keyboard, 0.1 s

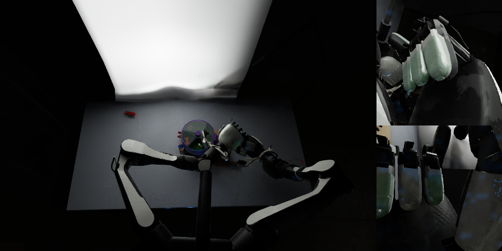R 207 1027 409, -60 -54 59, 5 -76 -65, 30, tips 44 97 65, 48 45 74, 19 76 -1, 32 72 -13, 47 73 -29. L 196 1012 419, 40 84 36, 63 -53 56, 12, tips 15 -90 64, 20 -55 69, 9 -76 -4, 27 -74 -14, 44 -77 -30. Camera 1209, 0 91 42, 100 0 0

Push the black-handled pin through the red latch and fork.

R> a2 r2 w2 x3 L> x12
